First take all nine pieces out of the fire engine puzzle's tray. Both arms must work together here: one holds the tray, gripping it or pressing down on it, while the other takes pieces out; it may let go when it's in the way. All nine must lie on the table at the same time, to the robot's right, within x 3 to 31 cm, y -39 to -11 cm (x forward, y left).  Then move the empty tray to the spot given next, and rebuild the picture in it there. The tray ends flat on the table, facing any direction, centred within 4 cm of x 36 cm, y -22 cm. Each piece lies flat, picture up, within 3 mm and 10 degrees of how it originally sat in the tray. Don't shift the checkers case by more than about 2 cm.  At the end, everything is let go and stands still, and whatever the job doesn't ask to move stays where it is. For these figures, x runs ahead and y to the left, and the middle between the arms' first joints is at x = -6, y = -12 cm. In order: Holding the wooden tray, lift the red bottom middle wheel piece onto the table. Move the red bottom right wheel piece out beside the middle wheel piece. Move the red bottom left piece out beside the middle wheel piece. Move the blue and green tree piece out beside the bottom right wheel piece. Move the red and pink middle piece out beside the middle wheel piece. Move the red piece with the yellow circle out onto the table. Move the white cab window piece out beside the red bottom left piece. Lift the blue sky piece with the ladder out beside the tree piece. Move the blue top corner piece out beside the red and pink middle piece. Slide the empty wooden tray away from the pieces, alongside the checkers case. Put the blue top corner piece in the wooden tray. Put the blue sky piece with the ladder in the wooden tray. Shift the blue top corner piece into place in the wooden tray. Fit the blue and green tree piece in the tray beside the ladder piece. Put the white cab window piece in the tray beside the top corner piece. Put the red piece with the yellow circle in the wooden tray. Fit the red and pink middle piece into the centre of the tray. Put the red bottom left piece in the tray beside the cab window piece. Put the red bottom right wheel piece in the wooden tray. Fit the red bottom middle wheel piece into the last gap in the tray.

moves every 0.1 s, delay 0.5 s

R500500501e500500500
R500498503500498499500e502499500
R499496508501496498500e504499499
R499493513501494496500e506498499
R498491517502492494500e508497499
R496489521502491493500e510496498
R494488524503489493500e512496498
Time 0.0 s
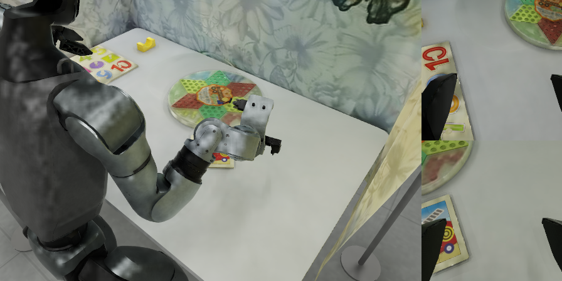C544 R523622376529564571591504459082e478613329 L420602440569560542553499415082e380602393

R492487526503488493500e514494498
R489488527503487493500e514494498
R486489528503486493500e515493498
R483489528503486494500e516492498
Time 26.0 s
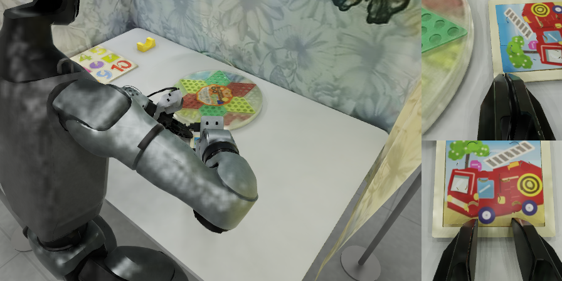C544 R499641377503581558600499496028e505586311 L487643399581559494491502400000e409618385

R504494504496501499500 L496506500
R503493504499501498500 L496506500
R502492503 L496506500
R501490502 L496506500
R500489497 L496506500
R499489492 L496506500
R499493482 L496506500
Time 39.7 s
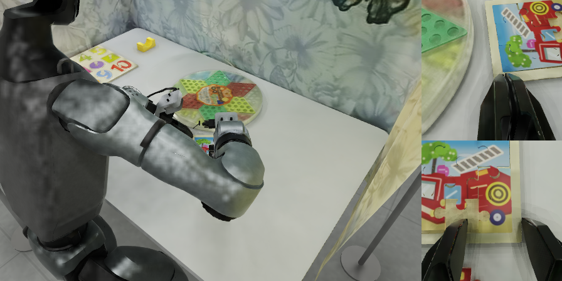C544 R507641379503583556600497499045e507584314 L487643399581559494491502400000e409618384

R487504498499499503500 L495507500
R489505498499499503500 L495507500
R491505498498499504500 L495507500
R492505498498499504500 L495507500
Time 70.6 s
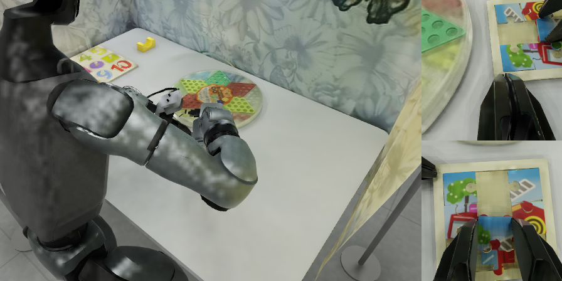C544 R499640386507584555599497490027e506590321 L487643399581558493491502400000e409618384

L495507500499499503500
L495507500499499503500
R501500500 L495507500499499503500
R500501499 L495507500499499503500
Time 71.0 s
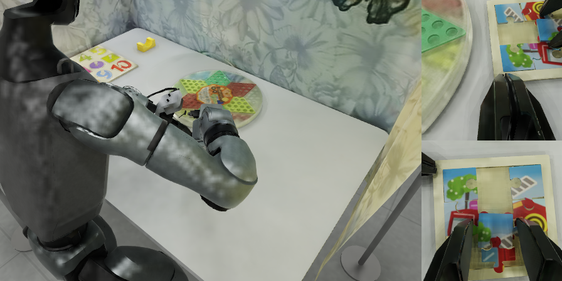C544 R499641386507584553600497491036e506590321 L487643399581558493491502400000e409618384

R500502499 L495507500499499503500
R500502498 L495507500499499503500
R500502498 L495507500499499503500
R500501498 L495507500499499503500
R500501497500500500488 L495507500499499503500
R500502497500500500488 L495507500499499503500
R500502497499500500493 L495507500499499503500
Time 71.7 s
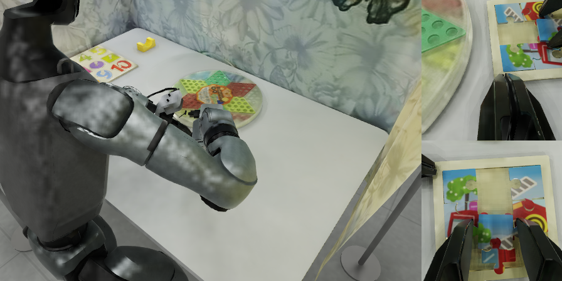C544 R499641386507584554599498490036e506590321 L487643399581558493491502400000e409618384

R501502498 L495507500499499503500
R501502497 L495507500499499503500
R501502497 L495507500499499503500
R500502497499500500506 L495507500499499503500
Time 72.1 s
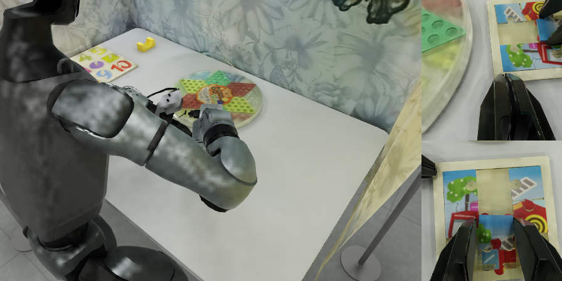C544 R498641386507583555599498490028e506590321 L487643399581558493491502400000e409618384

R501502497 L495507500499499503500
R501502498 L495507500499499503500
R501502497 L495507500499499503500
R501502497 L495507500499499503500
R501501498 L495507500499499503500
R501501497 L495507500499499503500
R501502497 L495507500499499503500
R501501498 L495507500499499503500
R501502497 L495507500499499503500
R501502497 L495507500499499503500
R501501497 L495507500499499503500
R501502497 L495507500499499503500
R501502497 L495507500499499503500
R501502497 L495507500499499503500
R501502497 L495507500499499503500
R501501498 L495507500499499503500
R501501498 L495507500499499503500
R501502498 L495507500499499503500
R501501498 L495507500499499503500
R501501498 L495507500499499503500
R500500499 L495507500499499503500
R500500499 L495507500499499503500
R500498499 L495507500499499503500
R500497500 L495507500499499503500
R500494500 L495507500499499503500
R500491500 L495507500
R507488495 L495507500499499503500
R514486492 L495507500499499503500
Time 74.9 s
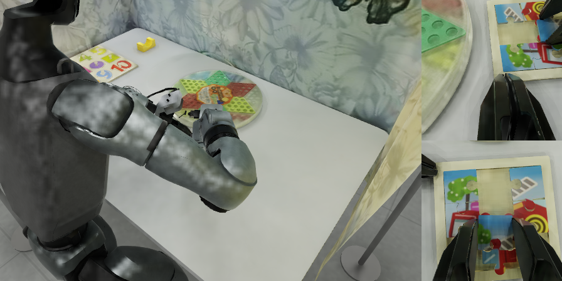C544 R498641386507584555600498490028e506590321 L487643399581558493491502400000e409618384

R523489487503499500500 L495507500499499503500
R526493484503497501500 L495507500499499503500
R533494482503497499500 L495507500499499503500
R535494482504497499500 L495507500499499503500
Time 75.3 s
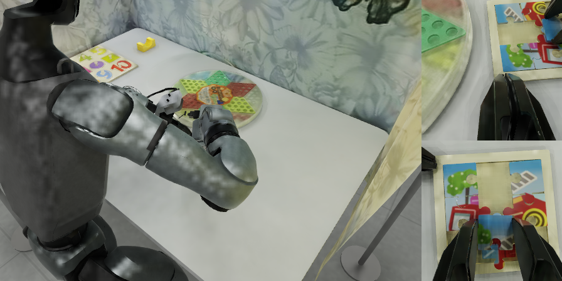C544 R499640384507585552600497491028e506588319 L487643399581558493491502400000e409618384

R535495482504497498500 L495507500
R536495482504497498500 L495507500499499503500
R530499487503498498500 L495507500499499503500
R525504491503499498500 L495507500499499503500
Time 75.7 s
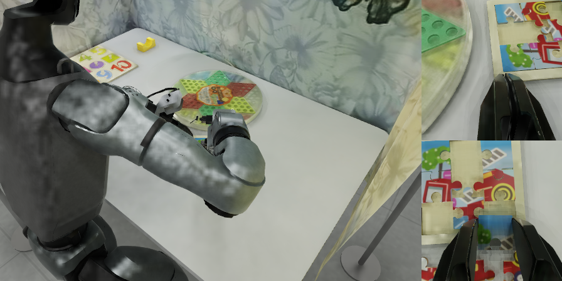C544 R508639376505586551600499492028e507582313 L487643399581558493491502400000e409618384

R515505496502499498500 L495507500499499503500
R508506499 L495507500499499503500
R504503502 L495507500499499503500
R503502502 L495507500499499503500
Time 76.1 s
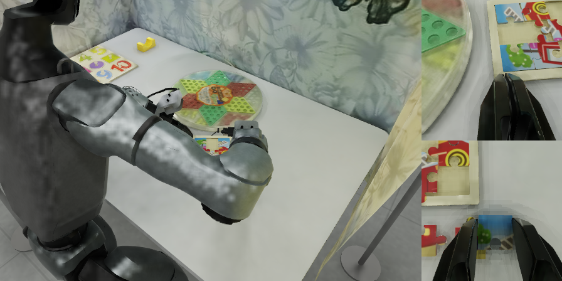C544 R519639368503585553600500495028e506577309 L487643399581558493491502400000e409618384

R503499502502500499514 L495507500499499503500
R503499502501500499511 L495507500499499503500
R502499501501500499505 L495507500
R502499501 L495507500499499503500
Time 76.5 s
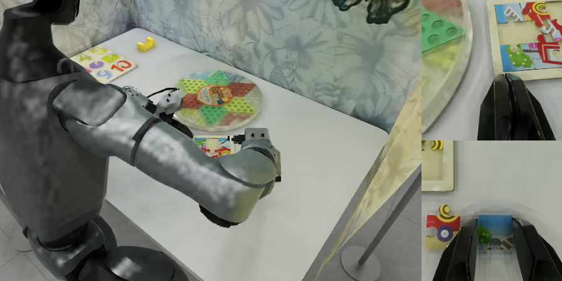C544 R522642366503584553600499496028e506578308 L487643399581558493491502400000e409618384

R502499501 L495507500499499503500
R502499501 L495507500499499503500
R502495501 L495507500499499503500
R502491501 L495507500499499503500
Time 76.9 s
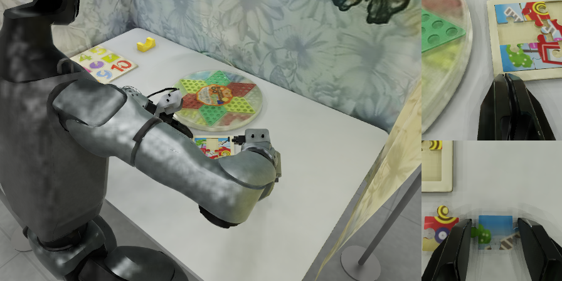C544 R522642367503584554600499496038e506578308 L487643399581558493491502400000e409618384

R494486506 L495507500499499503500
R487481512 L495507500499499503500
R476485518 L495507500499499503500
R470491523 L495507500499499503500
R473495521 L495507500499499503500
R475496518 L495507500499499503500
R478497515501502500500 L495507500499499503500
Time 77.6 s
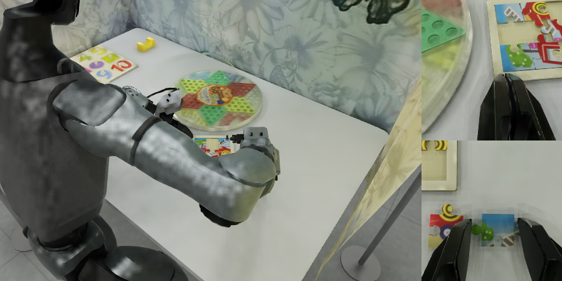C544 R519640367503585553600498497038e506578309 L487643399581558493491502400000e409618384

R479497514 L495507500499499503500
R482498512 L495507500499499503500
R486498510 L495507500499499503500
R491497507 L495507500499499503500
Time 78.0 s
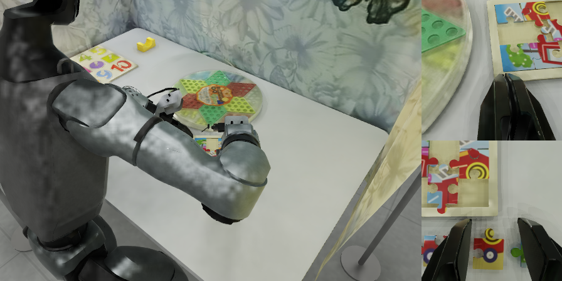C544 R510638373504584554600498497038e507579310 L487643399581558493491502400000e409618384

R493498506 L495507500499499503500
R493500507 L495507500499499503500
R492501508 L495507500499499503500
R493501507 L495507500499499503500
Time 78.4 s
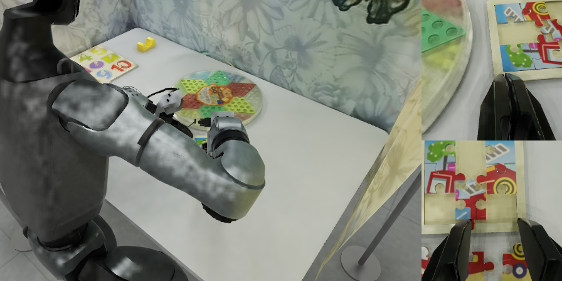C544 R503638377504584554600498495038e507582313 L487643399581558493491502400000e409618384

R494501507 L495507500499499503500
R495500506 L495507500499499503500
R498499505 L495507500499499503500
R500498504 L495507500499499503500
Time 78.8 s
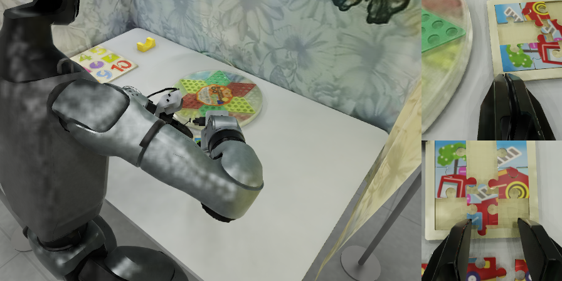C544 R501639378504584553600498495038e506584314 L487643399581558493491502400000e409618384

R500497504 L495507500499499503500
R500497505 L495507500499499503500
R500497505 L495507500499499503500
R500497504 L495507500499499503500
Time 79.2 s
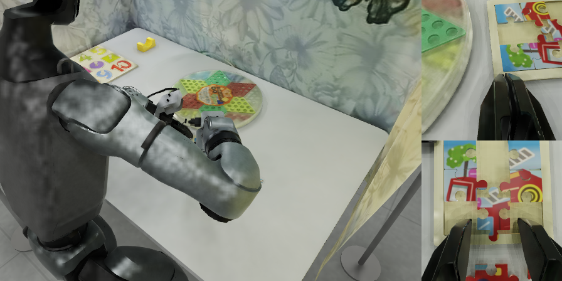C544 R499640379504585553600498495038e506586315 L487643399581558493491502400000e409618384

R501497504 L495507500499499503500
R500497504 L495507500499499503500
R500497504 L495507500499499503500
R500497504 L495507500499499503500
R500497504 L495507500499499503500
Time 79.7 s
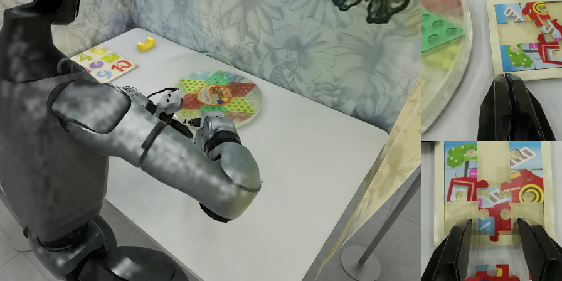C544 R499640379504584553600498495038e506586315 L487643399581558493491502400000e409618384

R500497504 L495507500499499503500
R500497504 L495507500499499503500
R500497503 L495507500499499503500
R500498502 L495507500499499503500
R500499501 L495507500499499503500
L495507500499499503500
R500498501 L495507500499499503500
L495507500499499503500
L495507500499499503500
R500501500 L495507500499499503500
R500504499 L495507500499499503500
R500506498 L495507500499499503500
R500507496 L495507500499499503500
R500505497 L495507500499499503500
R500503498 L495507500499499503500
R500502498499500499485 L495507500499499503500
